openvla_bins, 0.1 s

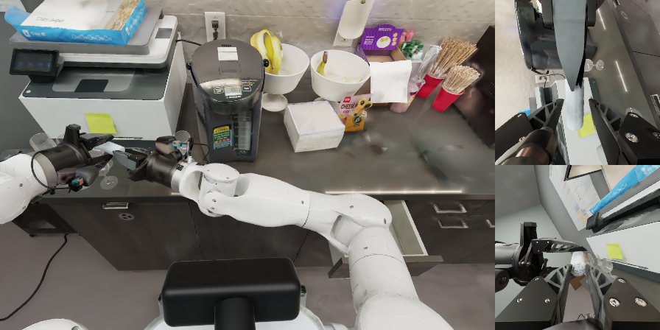R -305 -31 657, -92 -33 21, 32 -33 89, 15. L -339 -42 663, 32 -32 89, -23 88 41, 41. Camera 756, 4 -61 -79

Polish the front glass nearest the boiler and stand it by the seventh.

128 128 128 128 128 128 0 119 133 120 133 136 118 123
